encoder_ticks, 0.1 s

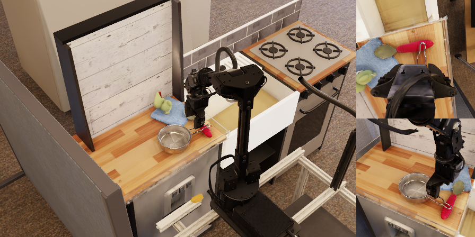R joints -16 5 34 -1 49 87, 260 -76 202, 4 -2 -100, -97 22 -5, 42. Camera -443 537 1134, 56 -44 -71, -62 -79 0
1862,2109,2429,2042,2603,3038,42

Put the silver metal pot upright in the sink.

1859,2151,2462,2043,2545,3040,41
